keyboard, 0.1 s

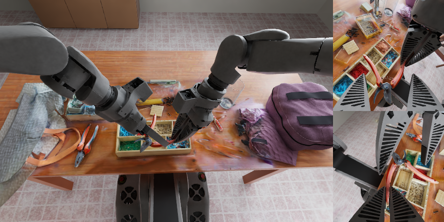R 52 579 239, -38 87 -30, -42 12 90, 9. L -26 562 251, 44 90 3, 65 -30 -70, 119. Camera 742, 3 85 52, 100 -3 0

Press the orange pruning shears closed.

R> x9 L> d2 f5 k1
